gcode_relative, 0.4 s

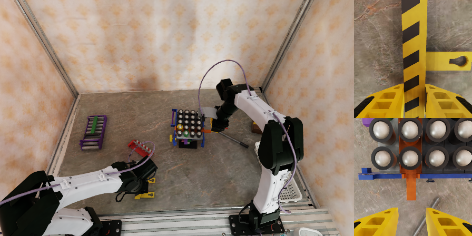R 385 -184 137, 10 27 -96, 99 -11 7, 30. L 161 152 27, 24 -1 -97, -4 -100 0, 20. Camera -119 16 833, 62 -4 -78, -5 -100 2

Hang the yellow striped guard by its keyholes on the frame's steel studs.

T1 G91 G1 X0.0 Y0.0 Z0.0 A0.0 B0.0 C0.0 S30.0
T2 G91 G1 X1.3 Y-2.2 Z17.7 A-0.1 B-0.1 C0.0 S0.0
